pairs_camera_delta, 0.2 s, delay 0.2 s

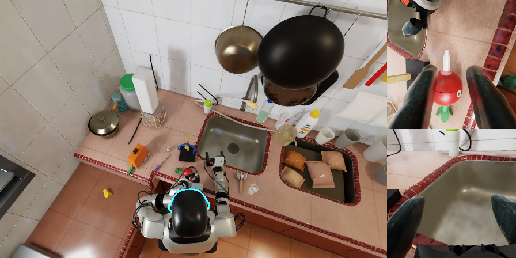R 123 147 1214, -10 -77 63, 99 -2 13, 73. L -3 266 1093, 42 -11 90, -7 98 16, 31. Camera 1131, 2 -54 -84

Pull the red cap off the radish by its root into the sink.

L: position x=+0 y=-2 z=+3 rotation rx=+0.9 ry=-1.8 rz=+1.5 grip=-1
